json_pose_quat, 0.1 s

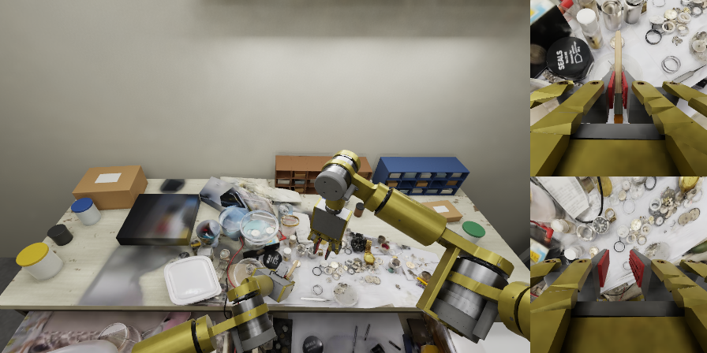R 498 -173 118, 0 0 -100, -53 -84 0, 29. L 449 -63 33, 48 -31 -82, -54 -84 0, 9. Base. Camera 58 -2 808, 75 1 -66, 1 -100 0
{"right": {"position": [0.498, -0.173, 0.118], "rotation": [0.001, -0.960, 0.278, -0.002], "gripper": 0.029}, "left": {"position": [0.449, -0.063, 0.033], "rotation": [0.083, 0.915, -0.270, 0.289], "gripper": 0.009}, "base": [0.000, 0.000, 0.000]}

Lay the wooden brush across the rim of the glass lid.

{"right": {"rotation": [0.001, -0.960, 0.279, -0.002], "gripper": 0.030}, "left": {"position": [0.449, -0.063, 0.031], "gripper": 0.006}}
